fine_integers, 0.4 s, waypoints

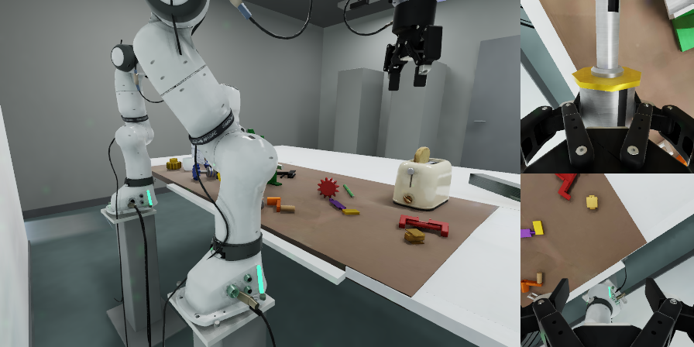R 270 -651 381, 0 0 -100, -58 -82 0, 88. L 195 -38 88, -9 1 -100, 91 -41 -8, 57. Camera -346 -914 327, 62 75 -22, 77 -64 0
27037,-65119,38095,-29935,9502,68,8757,19533,-3764,8769,-25907,-16808,1052,5703

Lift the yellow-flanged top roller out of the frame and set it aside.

27049,-65115,38092,-29934,9502,65,8760,20512,-3782,6913,-26552,-16670,230,1750
